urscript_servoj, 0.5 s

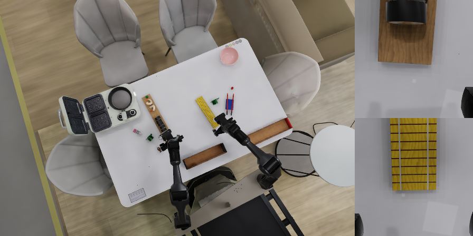R joints 17 110 -90 -4 59 11, 425 -174 93, 24 3 -97, 15 -99 0, 82. L joints -17 126 -113 2 70 -23, 470 159 97, 20 1 -98, 8 -100 0, 82. Camera 401 135 1497, 13 -5 -99, -42 -91 -1
servoj([0.2996, 1.9179, -1.5766, -0.0744, 1.0289, 0.1949]) # right
rq_move(5) # right
servoj([-0.3025, 2.1938, -1.9789, 0.0386, 1.2197, -0.4051]) # left
rq_move(3) # left

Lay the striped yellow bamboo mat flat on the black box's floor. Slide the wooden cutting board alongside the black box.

rq_move(0) # right
servoj([-0.3058, 2.1652, -1.9287, 0.0527, 1.1549, -0.4044]) # left
rq_move(0) # left
